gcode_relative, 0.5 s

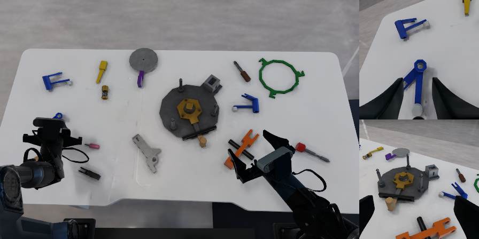R 230 -165 169, 81 48 -34, 50 -86 -1, 99. L 312 400 69, 79 29 -54, 9 -93 -37, 35. Camera 2 1 852, 40 2 -92, 2 -100 -1

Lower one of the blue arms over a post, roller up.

T1 G91 G1 X0.0 Y0.0 Z0.0 A0.0 B0.0 C0.0 S99.6
T2 G91 G1 X2.8 Y1.2 Z-1.6 A0.0 B0.0 C0.0 S34.9
